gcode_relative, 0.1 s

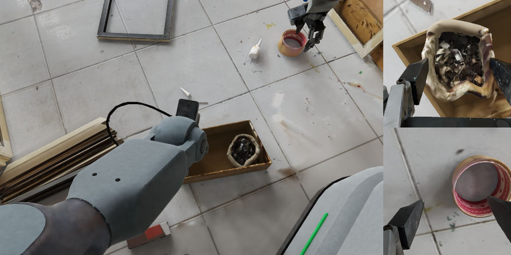R 326 -560 82, 0 1 -100, 77 -64 -1, 74. L 391 -56 79, 15 -27 -95, -89 -46 -1, 65. Camera 219 147 864, 23 -30 -93, -78 -62 0

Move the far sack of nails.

T1 G91 G1 X0.0 Y0.0 Z0.0 A0.0 B0.0 C0.0 S73.6
T2 G91 G1 X0.9 Y-0.2 Z-3.0 A0.0 B0.0 C0.0 S24.1
